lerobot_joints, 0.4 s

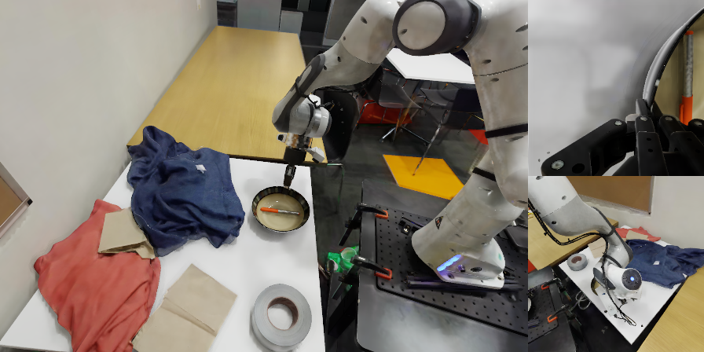R joints -18 40 -8 -120 47 138 -69, 464 -154 52, -1 44 -90, -2 90 44, 5. Camera 404 521 734, 16 -72 -68, -95 -29 9
{"j1.pos": -17.8, "j2.pos": 40.3, "j3.pos": -7.8, "j4.pos": -120.2, "j5.pos": 47.5, "j6.pos": 137.8, "j7.pos": -68.7, "grip.pos": 5}

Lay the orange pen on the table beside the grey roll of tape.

{"j1.pos": -17.8, "j2.pos": 41.0, "j3.pos": -7.0, "j4.pos": -119.2, "j5.pos": 47.8, "j6.pos": 137.8, "j7.pos": -67.3, "grip.pos": 34}
